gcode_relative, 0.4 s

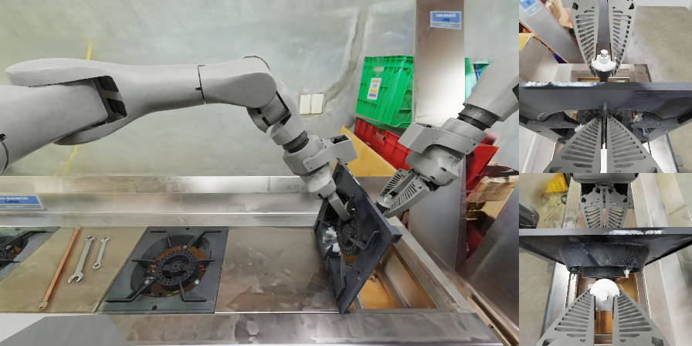R 195 -294 208, -1 44 -90, 100 0 -1, 30. L 194 -196 186, -1 -58 -82, -100 0 1, 5. Base. Camera -220 23 553, 86 0 -51, 0 -100 0

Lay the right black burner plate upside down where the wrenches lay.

T1 G91 G1 X1.7 Y12.8 Z20.6 A-0.8 B0.2 C0.0 S0.0
T2 G91 G1 X0.9 Y9.9 Z12.8 A-3.8 B-0.1 C0.3 S0.0
